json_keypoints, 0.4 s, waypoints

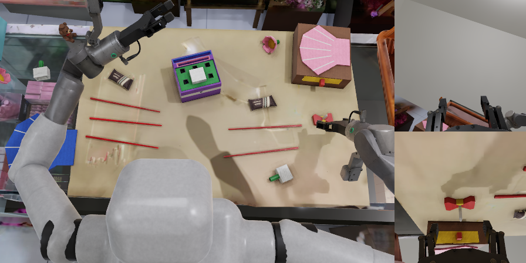R 349 -437 70, 50 6 -86, -11 99 1, 71. L 517 38 361, 30 -85 42, -89 -9 45, 56. Camera 2 -45 1040, 31 1 -95, 2 -100 -1
{"right": {"points": [289.3, -444.9, 174.1, 354.2, -482.7, 70.0, 344.4, -392.1, 70.9]}, "left": {"points": [481.1, 140.7, 310.3, 483.9, 35.0, 378.4, 551.1, 41.8, 344.1]}}

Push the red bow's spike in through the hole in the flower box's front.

{"right": {"points": [317.0, -440.5, 118.5, 381.7, -478.8, 14.3, 371.9, -387.8, 15.0]}, "left": {"points": [481.0, 140.9, 310.2, 483.6, 35.1, 378.5, 551.2, 42.0, 343.9]}}
